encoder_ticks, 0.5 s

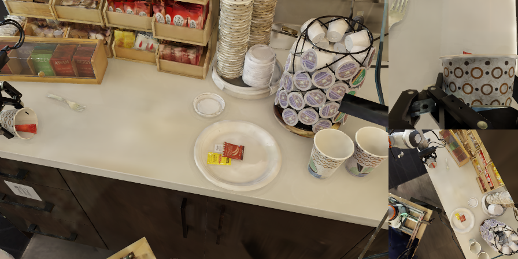R joints 0 28 -5 -110 -23 120 -39, 121 536 32, 35 -31 -89, -65 -76 0, 81. Camera 252 -195 691, 32 55 -77, 86 -51 -1
2049,2370,1995,794,1785,3411,1605,81

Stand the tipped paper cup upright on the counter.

2068,2365,1992,836,1756,3313,1613,81
